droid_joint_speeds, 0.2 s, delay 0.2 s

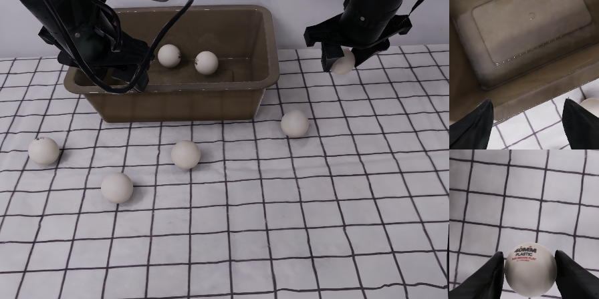R joints 10 125 -97 0 43 0, 514 -197 74, 37 7 -93, 19 -98 0, 39. L joints -23 110 -81 -4 40 4, 428 113 118, 37 -16 -91, -41 -91 0, 56. Camera -16 -33 443, 69 2 -73, 0 -100 -3

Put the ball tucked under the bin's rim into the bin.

[0.22, 0.10, -0.41, -0.01, 0.19, 0.03, 0.66, -0.06, -0.17, 0.32, 0.05, -0.09, -0.03, 0.38]
